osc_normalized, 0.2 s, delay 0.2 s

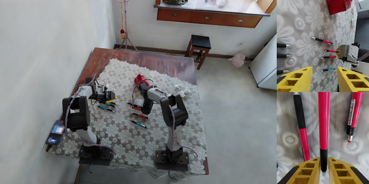R 293 -63 31, -5 5 -100, 96 -26 -6, 10. L 328 163 120, 25 -76 -61, 2 -62 78, 36. Camera -190 -15 968, 57 1 -82, 6 -100 3

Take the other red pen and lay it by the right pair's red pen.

[0.002, -0.003, -0.032, -0.003, -0.004, 0.000, 1.00, 0.001, 0.000, -0.003, 0.000, 0.000, 0.000, 0.24]
